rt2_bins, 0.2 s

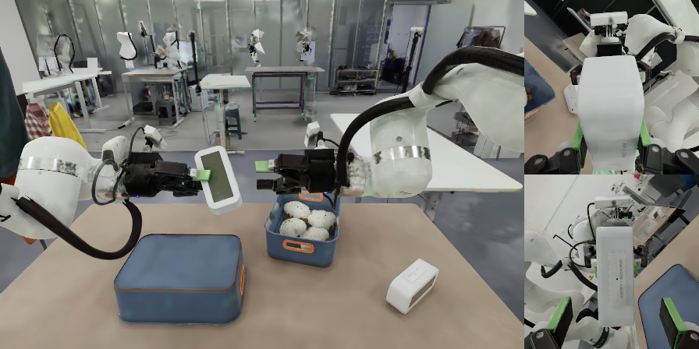R 466 -21 294, 1 100 0, 63 0 -77, 82. L 459 77 288, -1 -100 0, -64 0 76, 47. Camera -89 -43 568, 90 1 -44, 1 -100 -1

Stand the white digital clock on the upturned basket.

0 128 128 128 128 128 128 2 128 128 128 128 128 128 233
